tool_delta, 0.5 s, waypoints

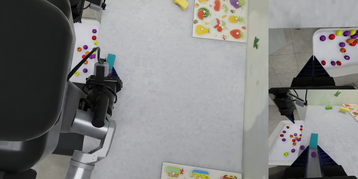R -96 877 236, 5 58 82, 100 0 -7, 30. L -226 949 461, 7 99 -13, -11 -13 -99, 2. Camera 923, 0 98 17, 100 0 0

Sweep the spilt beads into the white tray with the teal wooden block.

R457531465484500511470 L500500500500500500498
